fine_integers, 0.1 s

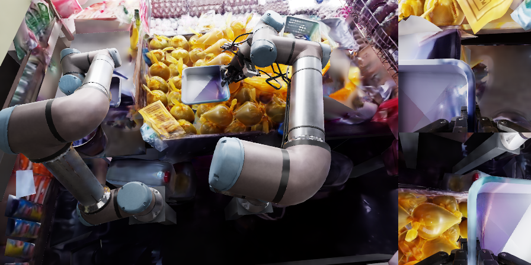R 429 -143 321, -2 42 -91, -3 91 42, 11. L 478 452 139, 32 1 -95, -95 -4 -32, 11. Camera -158 11 1025, 45 -3 -89, -8 -100 -1
42883,-14270,32129,476,-30583,-6707,1119,47823,45170,13915,-20863,19956,-3330,1141

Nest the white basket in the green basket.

42908,-14284,32121,473,-30589,-6702,5,42026,50625,16251,-20631,19912,-3568,5
